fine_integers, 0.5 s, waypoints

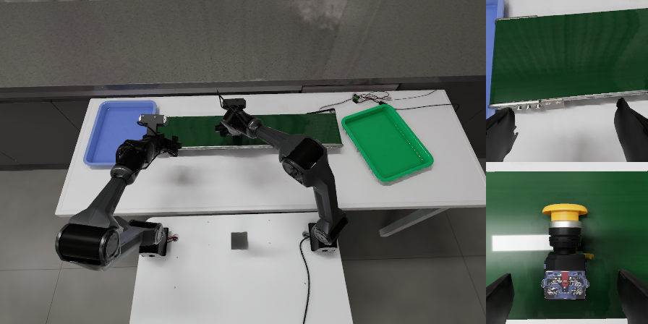R 375 -1 107, 39 -1 -92, 1 -100 2, 75. L 292 239 181, 62 -5 -79, -9 -100 -1, 69. Camera -189 -20 946, 46 0 -89, -3 -100 -1
37467,-61,10735,30603,157,6288,7467,29246,23910,18061,29426,-1329,10211,6853

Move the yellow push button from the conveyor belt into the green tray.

37903,13,8841,30621,50,6357,6858,29245,23910,18060,29428,-1340,10211,7032
